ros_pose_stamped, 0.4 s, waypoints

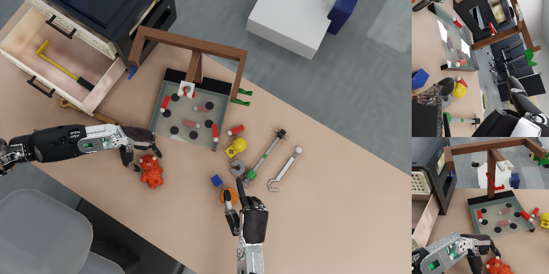R 340 -271 145, 76 62 -20, 40 -20 89, 67, tips 23 -1 163, 10 80 151, -2 34 79, -16 33 80, -26 24 71. L 327 -25 9, -26 -43 -87, 85 -53 0, 62, tips -23 1 164, -11 76 149, 2 34 81, 17 32 80, 27 23 72. Camera 226 -231 1097, 21 8 -97, 39 -92 1
right_pose: {position: {x: 0.3403, y: -0.2705, z: 0.1453}, orientation: {x: 0.472, y: 0.615, z: 0.614, w: 0.146}}
right_gripper: {position: 0.0674}
right_thumb: {thumb_x: 0.0225, thumb_y: -0.0013, thumb_z: 0.1634}
right_index: {index_x: 0.0101, index_y: 0.0797, index_z: 0.1511}
right_middle: {middle_x: -0.0019, middle_y: 0.0339, middle_z: 0.0792}
right_ring: {ring_x: -0.0161, ring_y: 0.0332, ring_z: 0.0797}
right_little: {little_x: -0.0257, little_y: 0.0244, little_z: 0.0713}
left_pose: {position: {x: 0.3272, y: -0.0245, z: 0.0090}, orientation: {x: 0.843, y: 0.470, z: -0.227, w: 0.127}}
left_gripper: {position: 0.0616}
left_thumb: {thumb_x: -0.0227, thumb_y: 0.0011, thumb_z: 0.1643}
left_index: {index_x: -0.0109, index_y: 0.0761, index_z: 0.1492}
left_middle: {middle_x: 0.0015, middle_y: 0.0338, middle_z: 0.0807}
left_ring: {ring_x: 0.0170, ring_y: 0.0323, ring_z: 0.0803}
left_little: {little_x: 0.0265, little_y: 0.0234, little_z: 0.0718}

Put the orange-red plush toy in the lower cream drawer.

right_pose: {position: {x: 0.3403, y: -0.2705, z: 0.1452}, orientation: {x: 0.471, y: 0.616, z: 0.614, w: 0.146}}
right_gripper: {position: 0.0731}
right_thumb: {thumb_x: 0.0225, thumb_y: -0.0010, thumb_z: 0.1634}
right_index: {index_x: 0.0101, index_y: 0.0793, index_z: 0.1511}
left_pose: {position: {x: 0.3272, y: -0.0246, z: 0.0091}, orientation: {x: 0.843, y: 0.470, z: -0.228, w: 0.128}}
left_gripper: {position: 0.0000}
left_thumb: {thumb_x: -0.0230, thumb_y: 0.0134, thumb_z: 0.1630}
left_index: {index_x: -0.0105, index_y: 0.0655, index_z: 0.1490}
